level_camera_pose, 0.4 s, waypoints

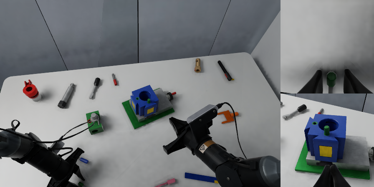R 103 553 262, -48 42 77, 85 -1 53, 0. L -205 694 114, 41 88 -23, 50 0 87, 24. Camera 710, 0 83 55, 100 0 0
R526638316452542577585499553000 L449674278541588477550500587024

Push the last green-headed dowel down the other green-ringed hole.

L449674278541588476550500587000
